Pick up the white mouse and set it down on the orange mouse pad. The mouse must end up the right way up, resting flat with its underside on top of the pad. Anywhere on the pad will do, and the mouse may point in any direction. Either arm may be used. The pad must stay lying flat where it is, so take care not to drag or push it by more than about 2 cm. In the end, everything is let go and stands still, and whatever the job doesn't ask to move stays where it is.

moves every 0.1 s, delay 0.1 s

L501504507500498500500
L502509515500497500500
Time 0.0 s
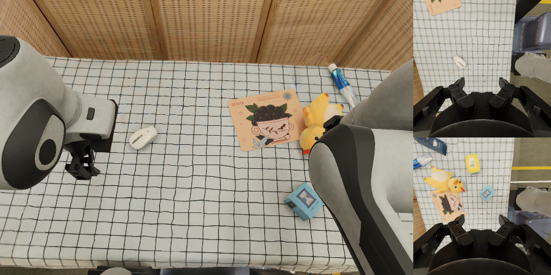C568 R566644287499600499494499400085e560561169 L442646294501600498496498400085e435560178

L504521532500491500500
L506534548499486500500
L509550561498478500500
L510561570496473500500
L510572571495468500500
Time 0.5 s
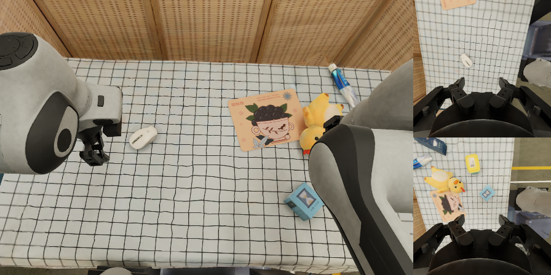C568 R566644287499600499494499400085e560561169 L444653305501600503510503401085e436556189

L510578569495466499500
L509584561496467499500
L508587553497468499500
L505585540498475499500
L503582530498481499500
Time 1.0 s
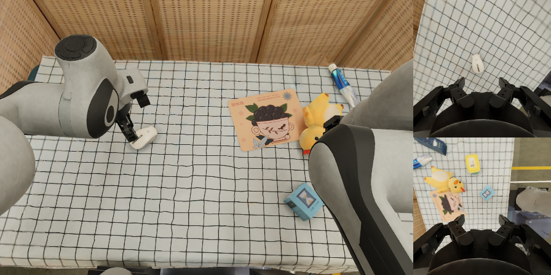C568 R566644287499600499494499400085e560561169 L447680326500600501548501412085e439553226

L500566519498489500500
L499550512499493501500
L498529508499497501500
L498513506
L497503505
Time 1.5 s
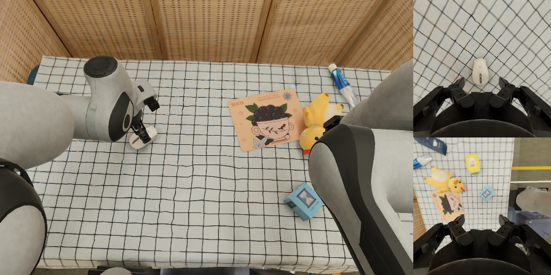C568 R566644287499600499494499400085e560561169 L448702331501600499558499419085e439560247

L497500504
L497501502
L497502500
L499502500
L500502499
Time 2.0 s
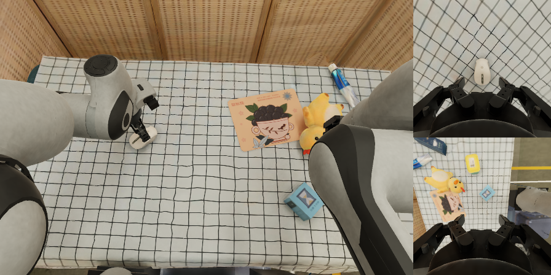C568 R566644287499600499494499400085e560561169 L447702333500600500559500419085e439560248

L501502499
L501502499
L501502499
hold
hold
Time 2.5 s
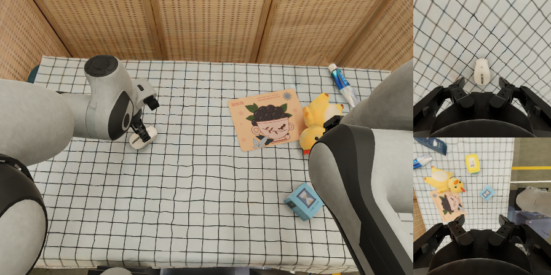C568 R566644287499600499494499400085e560561169 L448702332500600500559500419085e439560248

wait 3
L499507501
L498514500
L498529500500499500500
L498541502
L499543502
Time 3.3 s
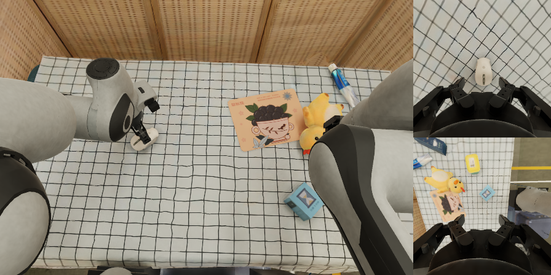C568 R566644287499600499494499400085e560561169 L447706332500600499559499419085e439562251

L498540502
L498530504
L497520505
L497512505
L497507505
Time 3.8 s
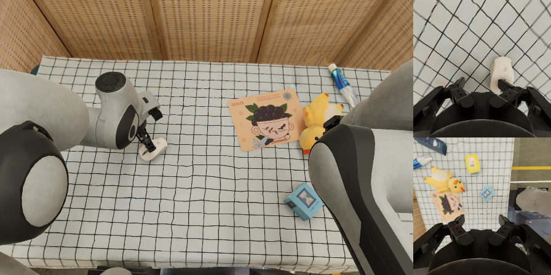C568 R566644287499600499494499400085e560561169 L448718331501600498560498420085e439567260

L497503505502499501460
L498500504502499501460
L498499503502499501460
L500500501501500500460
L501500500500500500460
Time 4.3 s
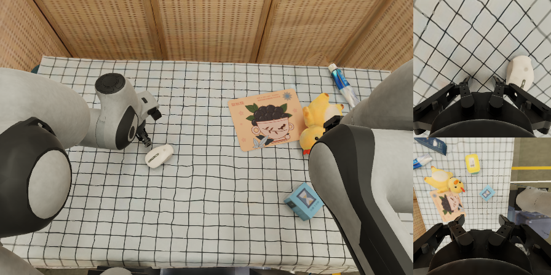C568 R566644287499600499494499400085e560561169 L447719332500600499560499420047e439568261

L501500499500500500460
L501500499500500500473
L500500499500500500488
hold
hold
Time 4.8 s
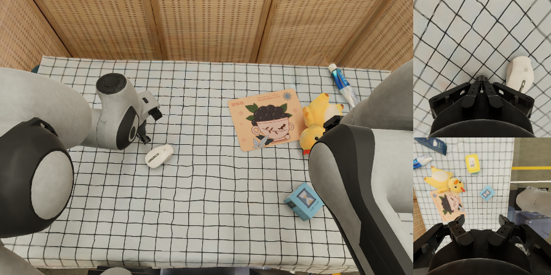C568 R566644287499600499494499400085e560561169 L447719333500600500560500420002e439568261

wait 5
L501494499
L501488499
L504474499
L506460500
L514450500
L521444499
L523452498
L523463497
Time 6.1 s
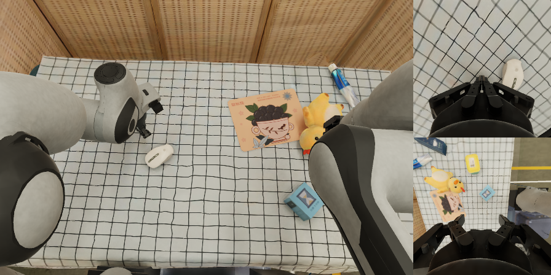C568 R566644287499600499494499400085e560561169 L450708334499600501560501420002e440564255

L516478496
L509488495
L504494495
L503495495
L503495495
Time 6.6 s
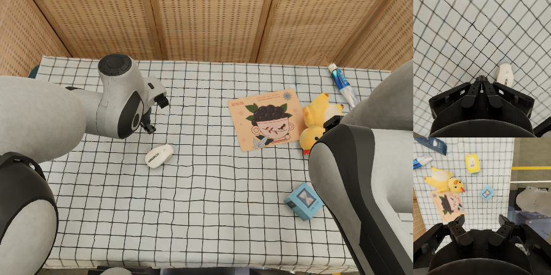C568 R566644287499600499494499400085e560561169 L454702335499600501560502420002e441561250

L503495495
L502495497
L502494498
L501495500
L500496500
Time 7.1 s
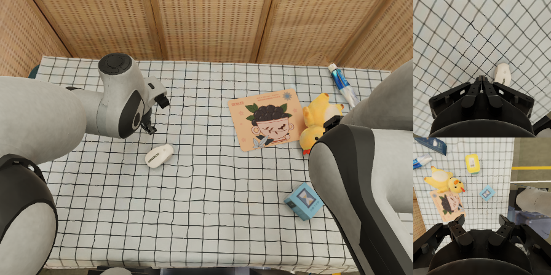C568 R566644287499600499494499400085e560561169 L455702333500600499561500420002e441561249

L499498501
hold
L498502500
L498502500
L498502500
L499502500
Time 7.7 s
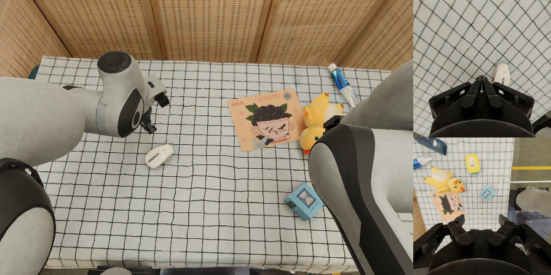C568 R566644287499600499494499400085e560561169 L455700334500600500561500421002e441560248

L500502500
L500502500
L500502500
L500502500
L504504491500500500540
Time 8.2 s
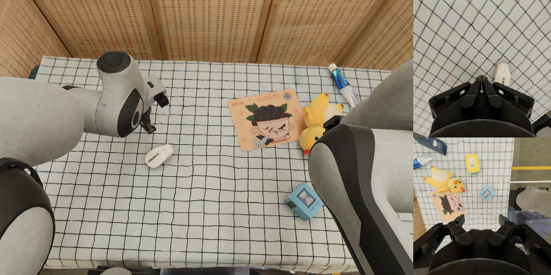C568 R566644287499600499494499400085e560561169 L454700334500600500560500420002e441560248

L508507483500500500540
L516512465500499500540
L523514451501498500540
L523511450502497500540
L521506454502497500540
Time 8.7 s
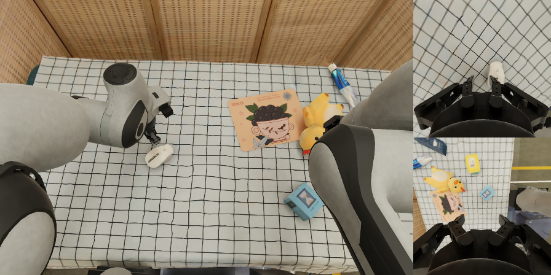C568 R566644287499600499494499400085e560561169 L458705325500600497559498419045e442560248

L513499470503497500534
L507494485503497500522
L503492495503497501510
L502493499503497501500
L502494499503497501500
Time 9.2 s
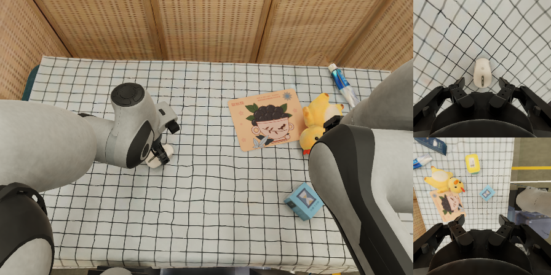C568 R566644287499600499494499400085e560561169 L462707316501600497560497420085e443558244

L502495498503498501500
L502495498
L500496498
L498498499
L497499500
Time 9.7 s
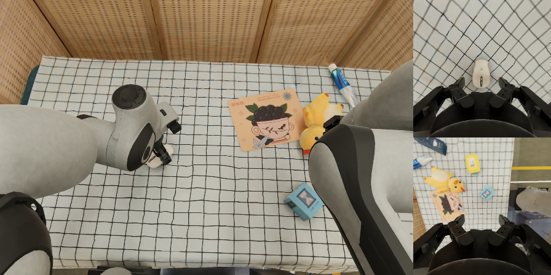C568 R566644287499600499494499400085e560561169 L463706316501600499562499421085e443558242

L497501501
L499501501
hold
hold
hold
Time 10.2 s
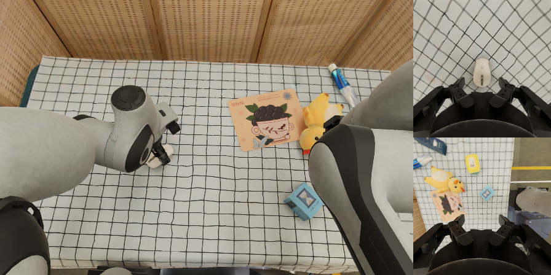C568 R566644287499600499494499400085e560561169 L462705316500600500561500421085e443558242

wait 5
L500508501
L499514500
L499525500499501499500
L499535500
L498537500
L498535501
L498528502
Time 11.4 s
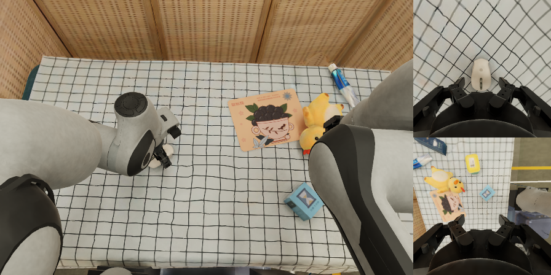C568 R566644287499600499494499400085e560561169 L463712315500600500561500420085e444560247

L498521505
L499513506
L499507507
L500504507500500501460
L500503506500500501460
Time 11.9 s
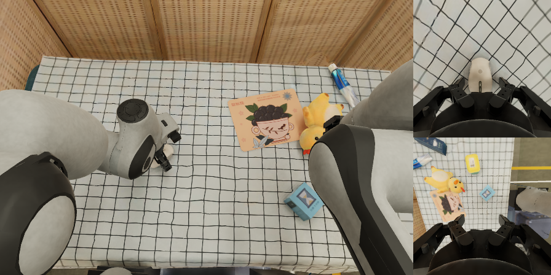C568 R566644287499600499494499400085e560561169 L462718314501600499560499420084e444563253

L500503505500500500460
L499504505500500500460
L499504504500500500460
L499504503500500500460
L499504503500500500460
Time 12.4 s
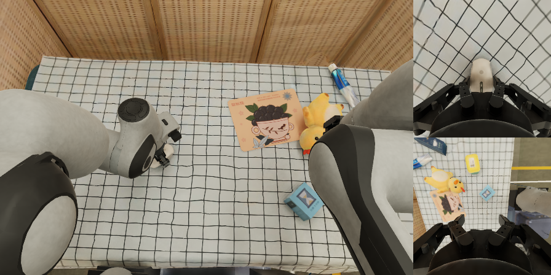C568 R566644287499600499494499400085e560561169 L462718315500600500560500420054e445563253

L499504502
L499504502
L499504501
L499504501
L500498501
L500492501
L502478502
L505464502
L512453503
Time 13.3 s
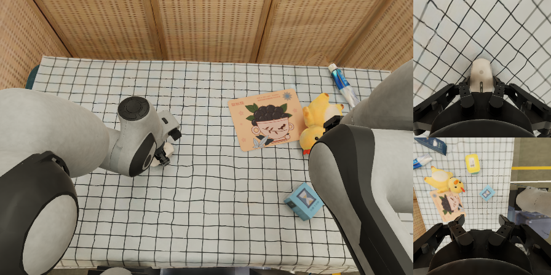C568 R566644287499600499494499400085e560561169 L462717316500600500560500420054e445563252

L518444502
L521448500
L521456497
L514470493
L509481491
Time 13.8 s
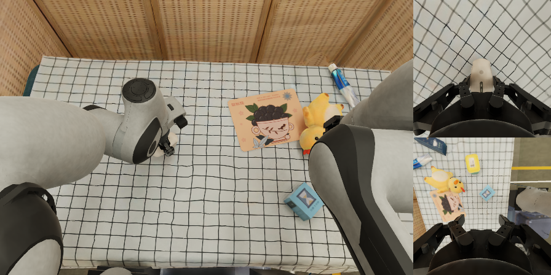C568 R566644287499600499494499400085e560561169 L468705321499600501559501420054e445559245

L504487490
L503489490
L503489490
L503489490
L502489491
